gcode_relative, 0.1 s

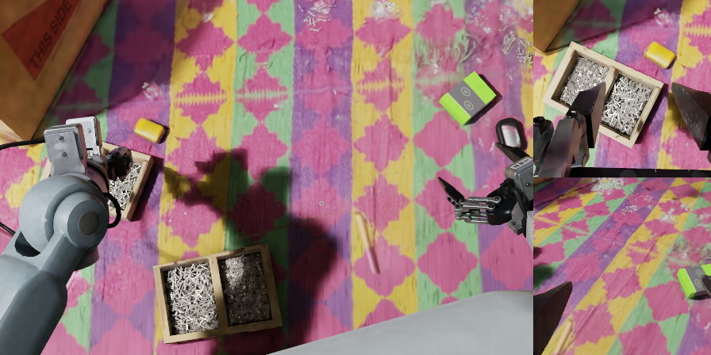R 302 -333 231, 80 21 -57, 26 -97 1, 101. L 476 186 180, 52 -6 -85, -13 -99 -1, 54. Camera 107 27 1183, 25 -7 -96, -27 -96 0

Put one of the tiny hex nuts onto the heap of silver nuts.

T2 G91 G1 X-8.8 Y-7.3 Z-6.2 A0.4 B3.5 C-0.2 S28.0
